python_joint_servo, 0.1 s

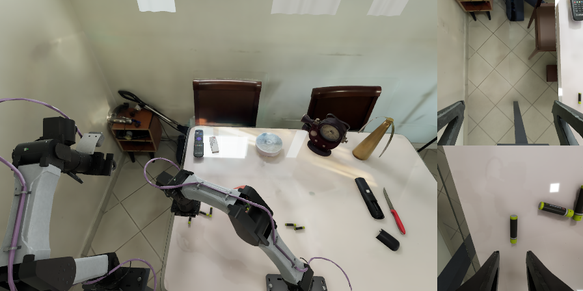R joints 60 132 113 -70 0 64, 224 82 63, 0 1 -100, -7 -100 -1, 26. L joints 13 74 90 -78 5 12, 277 356 305, 48 1 -88, -1 -100 -2, 90. Camera -109 -49 885, 64 2 -76, 4 -100 0
right.servo_j([1.048, 2.311, 1.968, -1.218, -0.007, 1.115])
right.gripper.move(0.026)
left.servo_j([0.218, 1.290, 1.576, -1.359, 0.094, 0.212])
left.gripper.move(0.090)

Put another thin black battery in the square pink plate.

right.servo_j([1.043, 2.315, 1.962, -1.211, -0.007, 1.120])
right.gripper.move(0.027)
